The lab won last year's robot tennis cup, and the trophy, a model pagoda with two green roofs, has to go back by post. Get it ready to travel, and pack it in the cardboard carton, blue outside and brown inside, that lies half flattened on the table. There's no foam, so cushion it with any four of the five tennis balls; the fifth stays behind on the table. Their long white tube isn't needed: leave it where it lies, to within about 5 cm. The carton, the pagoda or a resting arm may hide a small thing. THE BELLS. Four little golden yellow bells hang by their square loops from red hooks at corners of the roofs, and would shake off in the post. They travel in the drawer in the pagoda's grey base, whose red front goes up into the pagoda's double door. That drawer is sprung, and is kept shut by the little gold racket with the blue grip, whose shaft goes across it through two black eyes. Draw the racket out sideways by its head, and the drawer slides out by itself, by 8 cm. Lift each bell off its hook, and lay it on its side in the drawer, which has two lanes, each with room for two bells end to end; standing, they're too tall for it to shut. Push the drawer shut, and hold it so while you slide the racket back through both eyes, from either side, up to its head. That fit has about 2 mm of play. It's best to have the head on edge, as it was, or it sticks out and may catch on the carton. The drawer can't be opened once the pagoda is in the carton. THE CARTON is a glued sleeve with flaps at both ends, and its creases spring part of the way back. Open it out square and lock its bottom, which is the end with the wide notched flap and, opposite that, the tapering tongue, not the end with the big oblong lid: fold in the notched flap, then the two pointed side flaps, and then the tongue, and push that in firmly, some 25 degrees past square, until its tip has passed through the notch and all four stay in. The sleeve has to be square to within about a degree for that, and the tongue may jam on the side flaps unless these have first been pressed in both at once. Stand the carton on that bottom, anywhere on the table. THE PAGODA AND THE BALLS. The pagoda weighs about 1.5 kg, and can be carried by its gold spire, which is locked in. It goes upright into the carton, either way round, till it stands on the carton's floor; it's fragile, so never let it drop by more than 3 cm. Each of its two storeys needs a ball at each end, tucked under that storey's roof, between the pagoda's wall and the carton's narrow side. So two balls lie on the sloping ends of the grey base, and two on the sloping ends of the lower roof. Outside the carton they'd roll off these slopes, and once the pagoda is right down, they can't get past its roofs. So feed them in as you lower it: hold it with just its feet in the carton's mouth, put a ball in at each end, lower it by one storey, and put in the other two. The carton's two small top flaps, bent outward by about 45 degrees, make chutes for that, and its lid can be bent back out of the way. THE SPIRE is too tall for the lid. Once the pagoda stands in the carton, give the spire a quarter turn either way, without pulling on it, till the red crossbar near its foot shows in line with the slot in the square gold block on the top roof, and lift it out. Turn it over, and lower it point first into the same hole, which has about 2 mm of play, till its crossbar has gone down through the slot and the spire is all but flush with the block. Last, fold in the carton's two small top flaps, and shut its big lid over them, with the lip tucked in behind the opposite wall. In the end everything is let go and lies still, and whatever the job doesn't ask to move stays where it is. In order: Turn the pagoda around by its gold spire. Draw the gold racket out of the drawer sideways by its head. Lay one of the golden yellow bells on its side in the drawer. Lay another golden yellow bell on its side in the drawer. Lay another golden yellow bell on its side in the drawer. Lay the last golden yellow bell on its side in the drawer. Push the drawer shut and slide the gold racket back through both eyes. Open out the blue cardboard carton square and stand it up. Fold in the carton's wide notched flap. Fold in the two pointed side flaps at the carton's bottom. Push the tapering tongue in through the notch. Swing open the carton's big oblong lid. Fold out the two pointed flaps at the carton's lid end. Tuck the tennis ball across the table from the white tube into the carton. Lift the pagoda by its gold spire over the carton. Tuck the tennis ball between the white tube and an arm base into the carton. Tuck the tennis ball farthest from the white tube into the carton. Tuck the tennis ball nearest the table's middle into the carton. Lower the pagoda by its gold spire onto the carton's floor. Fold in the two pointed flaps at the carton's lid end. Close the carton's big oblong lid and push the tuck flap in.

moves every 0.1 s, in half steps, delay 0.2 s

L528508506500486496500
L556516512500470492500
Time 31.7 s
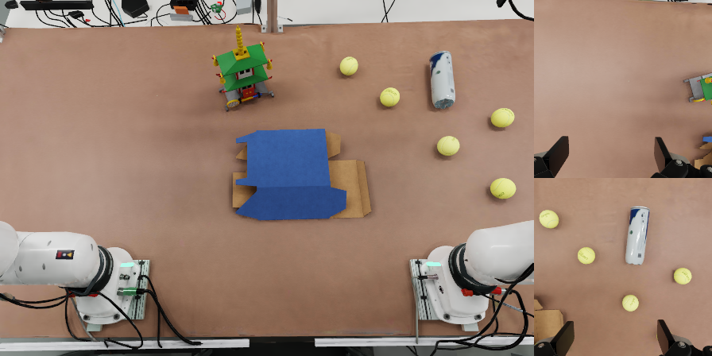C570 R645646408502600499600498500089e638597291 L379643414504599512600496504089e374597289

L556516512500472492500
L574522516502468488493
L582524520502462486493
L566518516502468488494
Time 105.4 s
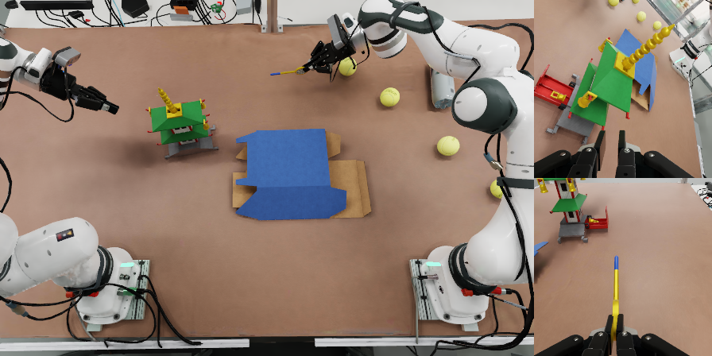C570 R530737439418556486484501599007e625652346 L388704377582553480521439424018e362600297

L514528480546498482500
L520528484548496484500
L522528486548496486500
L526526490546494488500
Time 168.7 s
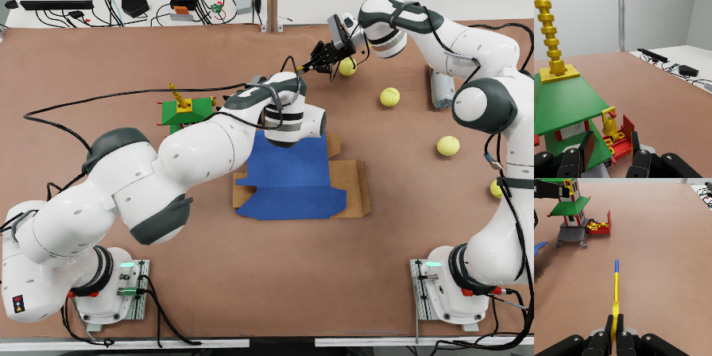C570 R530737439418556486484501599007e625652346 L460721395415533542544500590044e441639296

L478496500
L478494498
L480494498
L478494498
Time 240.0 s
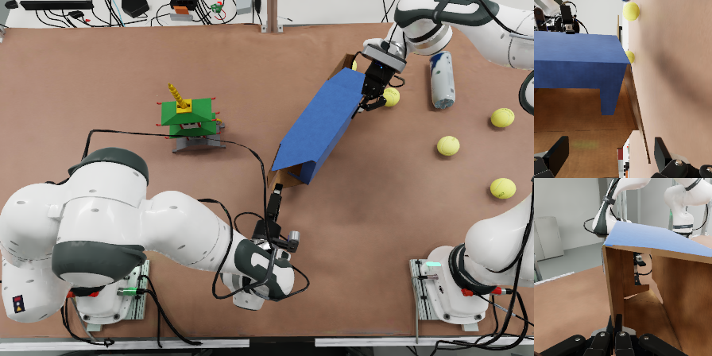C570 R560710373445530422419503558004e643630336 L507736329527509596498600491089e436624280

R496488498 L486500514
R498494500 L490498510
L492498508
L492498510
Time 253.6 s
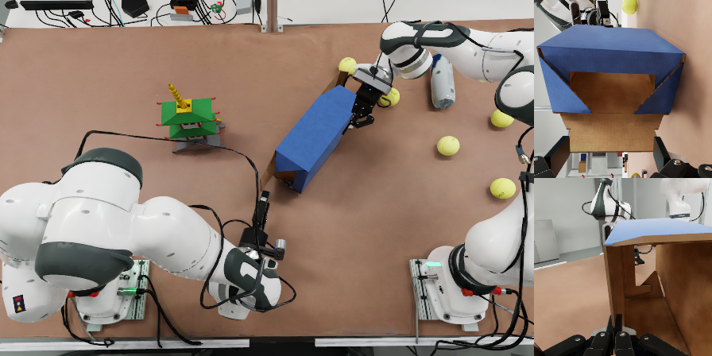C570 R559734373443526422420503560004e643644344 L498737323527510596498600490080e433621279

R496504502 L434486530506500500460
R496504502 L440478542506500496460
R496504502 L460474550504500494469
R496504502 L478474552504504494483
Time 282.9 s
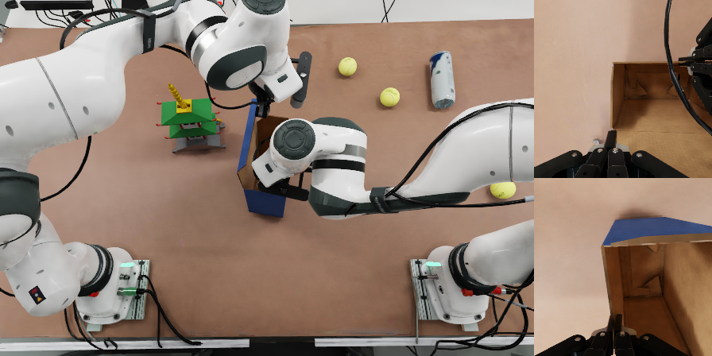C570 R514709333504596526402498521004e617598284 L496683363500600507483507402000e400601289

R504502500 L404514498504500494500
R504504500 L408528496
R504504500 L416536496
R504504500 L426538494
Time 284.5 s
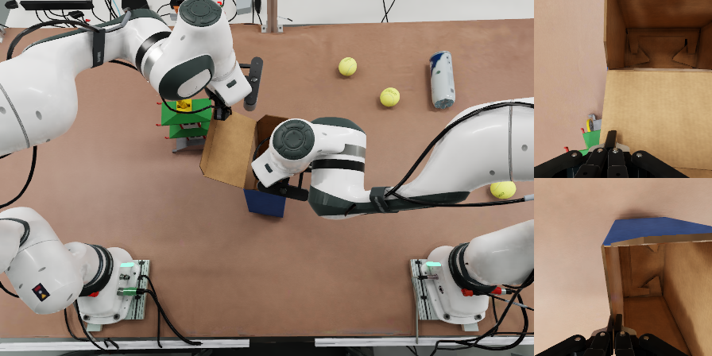C570 R514709333504596526402498521004e617598284 L472692367500600508485508401000e387596282

R504504500 L480502490
R504504500 L482502490
R504502500 L482502490
R504502500 L482504488
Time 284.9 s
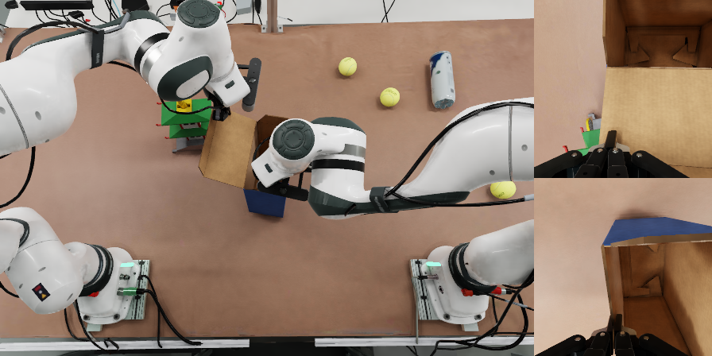C570 R514709333504596526402498521004e617598284 L471692367500600508485508401000e386596281

R504502500 L484506486
R504504500 L490506488
R504504500 L498506492
R504502500 L504504496
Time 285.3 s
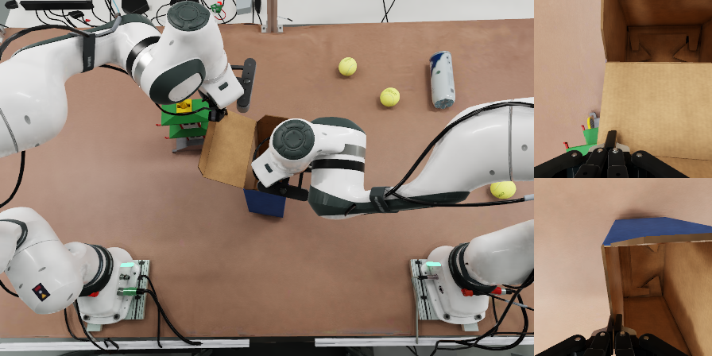C570 R514709333504596526402498521004e617598284 L469692366503600509485510402000e383596279

R504502500 L508504500
R504502500 L508502502
R504504500 L506502504
R504502500 L504502506
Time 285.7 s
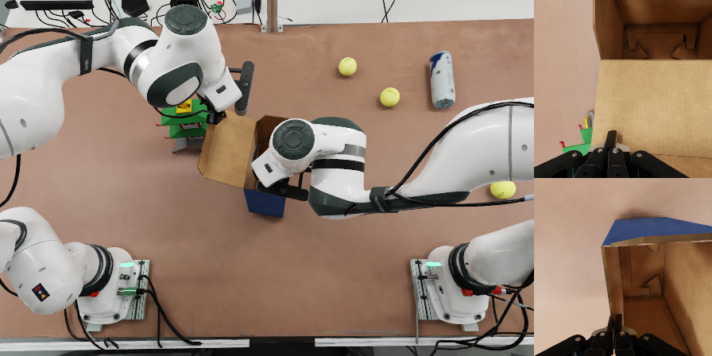C570 R514709333504596526402498521004e617598284 L468692365503600509484510402000e382595278

R504502500 L504502506
R504502500 L504502506
R504502500 L504502506
R504502500 L504502506
R504502500 L504502506
R504504500498500500515 L522484502
R504502500498500500515 L540464496
R504502500498500500515 L558444492500498502500
R502500498500500500506 L566432484
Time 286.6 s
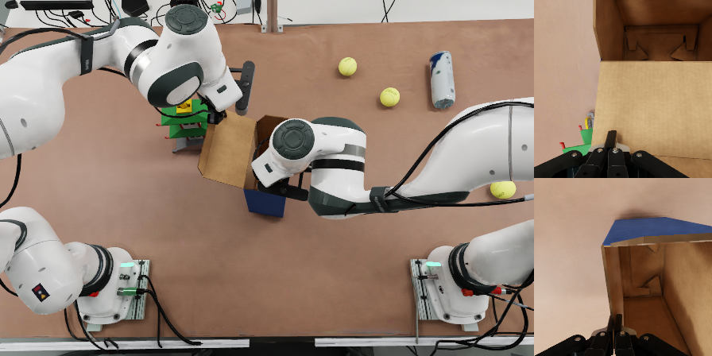C570 R514709333504596526402498522009e617598284 L469691365503599510484510402000e383596279

R496470490 L576424484500496504500
R494442484 L582420484500496506500
R492418478 L544438464500496506500
R496400474 L506456446498496506500
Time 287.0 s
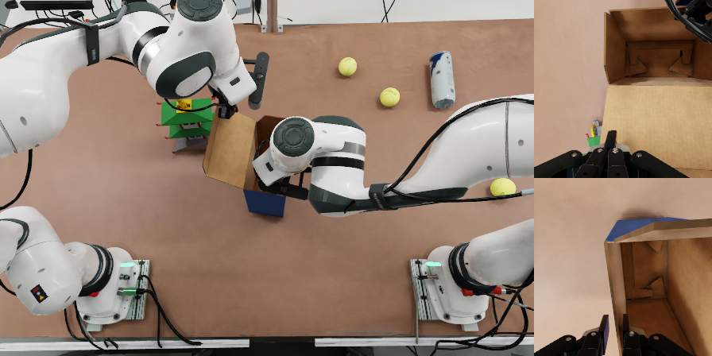C570 R515711333504597525403499522019e617598285 L478682363504599510483511402000e385596279

R500412480 L484476452500494504500
R518430510 L462480440500494504500
R534450538 L446476426502494502500
R536464544 L444476426
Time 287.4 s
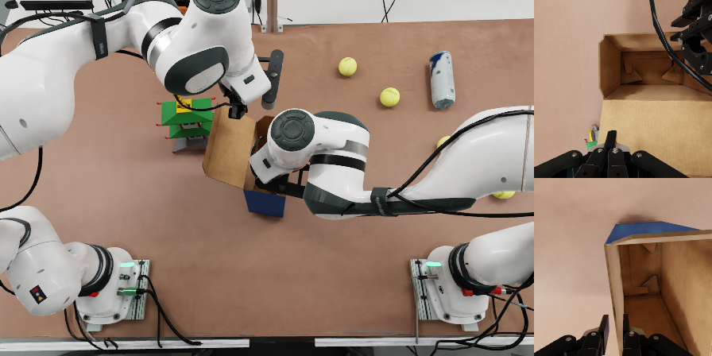C570 R513702331504597525403498522019e618597278 L484677359503600509483510402000e387596279

R544470560 L436474414
R546472566 L432474406
R538474552 L438480418
R540470556 L442464424
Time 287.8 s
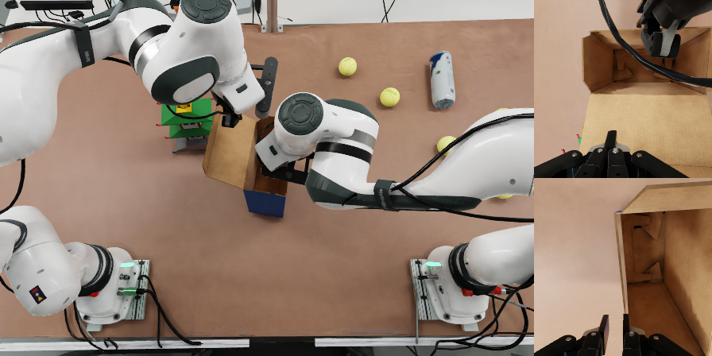C570 R518698339505597525402499522019e619596275 L480674351503600509483510402000e382595275

R540466560 L446448432
R532466550 L456452444
R526438542 L464420458
R520410530 L472392470502494502500
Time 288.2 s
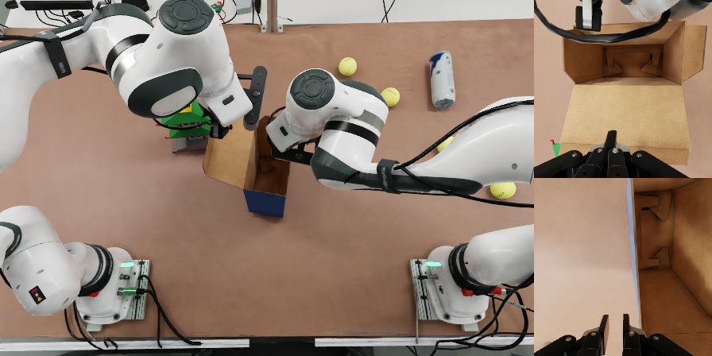C570 R524696349506597525403501522019e619596275 L475670343503600509483510402000e375594269

R508372516500498506500 L476386474510492504500
R504346504 L480390476520488506500
R490374494488496506500 L484412454530488506500
R478414486476492510500 L480430436538488508500
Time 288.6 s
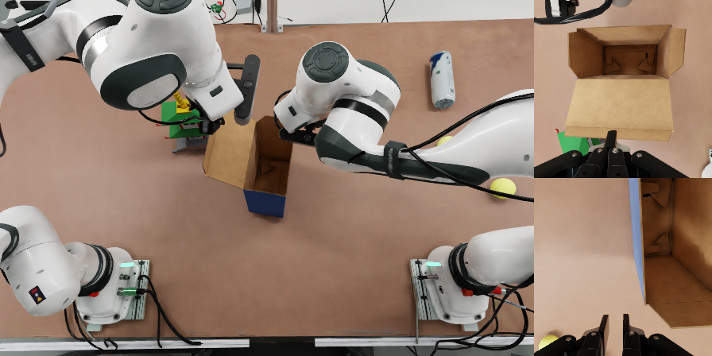C570 R527687355505597525403500523019e620596273 L473657340503599510483511402000e371595266

R474456484474492510500 L476450440536490508500
R468486490466492512492 L484478438534492506500
R458502492460490514492 L494508442532492504500
R454506492460490514492 L498528450530494502500
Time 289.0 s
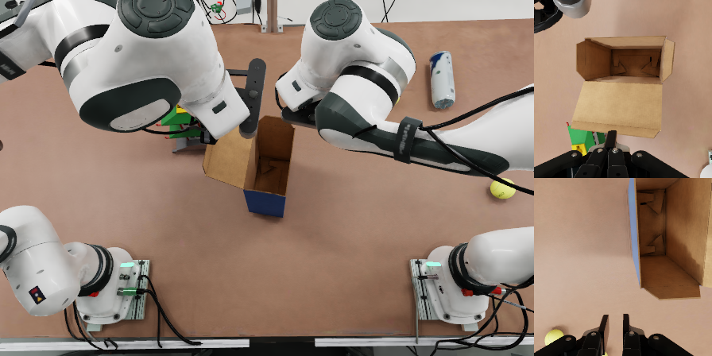C570 R527675355504598518402500522019e621596273 L476647331503598521485521403000e369595261

R448506494458490514500 L510550464528496500500
R442504492456492514500 L516562476526496498500
R440502488456492514500 L518566488524496498500
R432504488456492514492 L520572498522496498500
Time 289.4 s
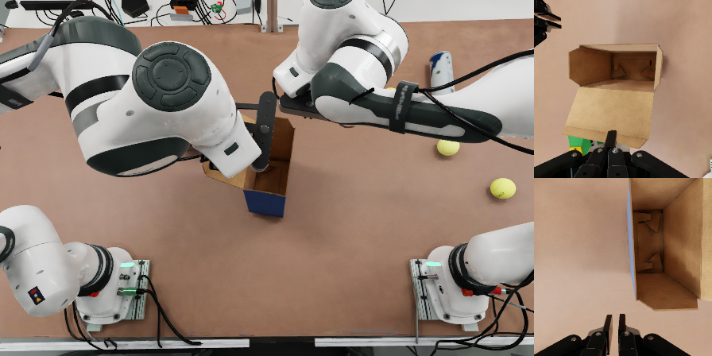C570 R524679356501600502402501520011e620597285 L480651322503596529486529405000e367595258

R426506488456492514492 L524576506520498500500
R422508488456492514493 L530582512518498500500
R436500490466494512500 L522560514516498500500
R432504494466496512500 L526564516516498500500
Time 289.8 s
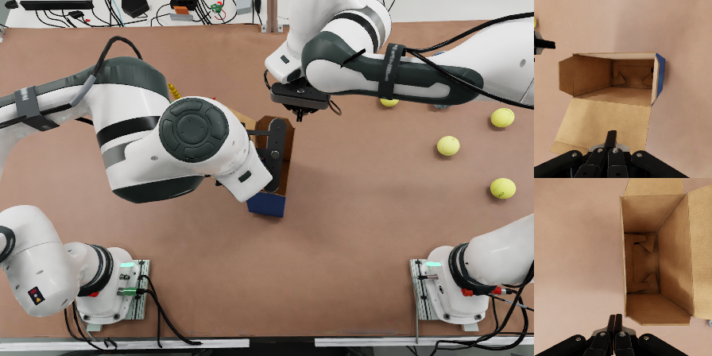C570 R518683356499599483402502518003e618603300 L485662319505594533486534407000e368595258

R426508496466498510500 L530566516516498500500
R416512496464498510490 L536574516516498500500
R428502496472500508496 L524558514514498500500
R446492498482500508496 L528562514514498500500
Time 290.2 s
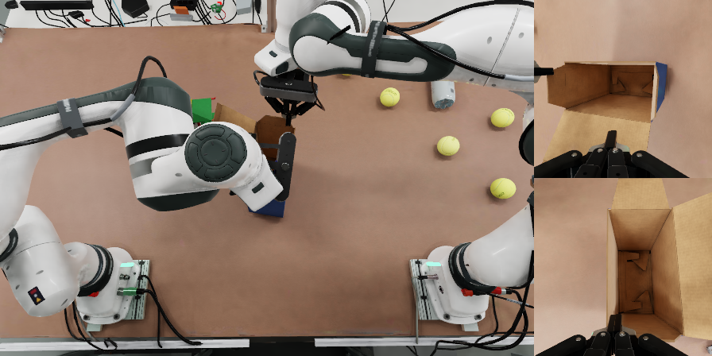C570 R511689355497595468401502516003e614612313 L490672319506593535486536408000e373595260

R466478500490500506500 L530564516514498500500
R482466500496500506500 L536574516516498498500
R488460500 L526558514514500500500
R490480500 L514556510512500500500
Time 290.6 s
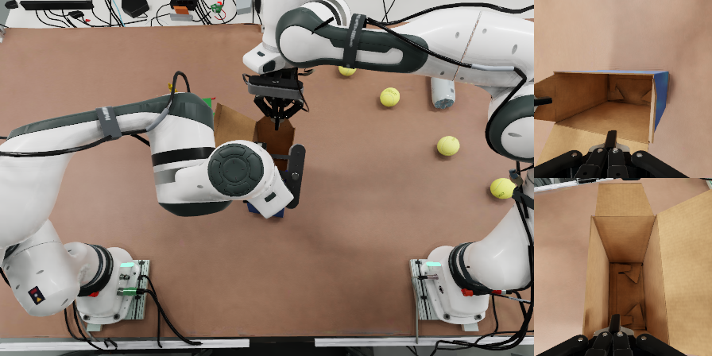C570 R505694355495591458401502515000e609620321 L495682319507593537486537408000e378595263

R492506500 L504550510510498500500
R496526506 L496546502512498500500
R500540514 L490544494512498500500
R502538530 L488530478512500500500
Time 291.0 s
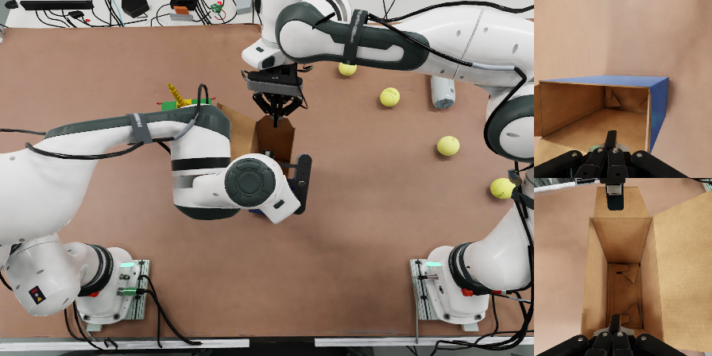C570 R504692356494591458401501515000e608621321 L499692319506593537485537408000e383595267

R502532544 L486518466512500498500
R502522556 L486508460512500498500
R500514560504496504500 L484502458512498498500
R498508548502496504500 L482498470512498498500
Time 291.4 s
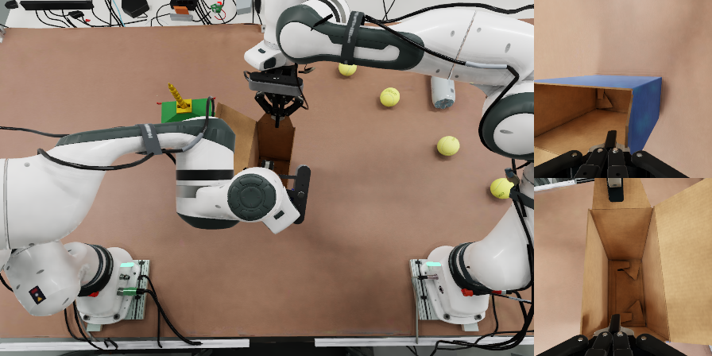C570 R505696359495590457401502517000e608623323 L498697315506593537485537408000e385595267

R498510540 L478498474512498498500
R498512536502494504500 L476500478512498498500
R500514536502494502500 L474500478512498498500
R500510532504496502500 L474498484512500498500
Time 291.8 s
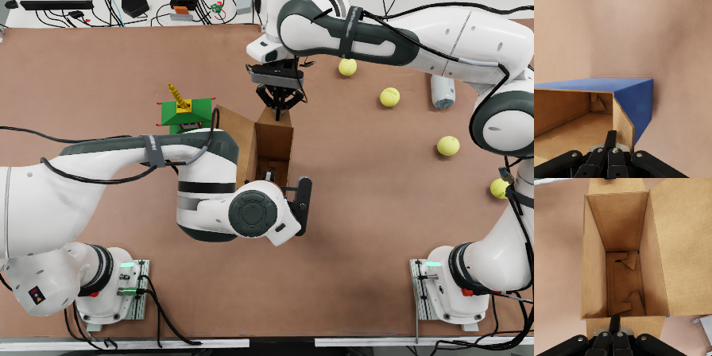C570 R506697365494590457402502518000e607626325 L499699309506593537485537408000e385595266

R500510530504496502500 L474496486512500498500
R500512528504496504500 L474496488512500498500
R502512528502494504500 L474498486512498498500
R502514530502494502500 L474500482512498498500
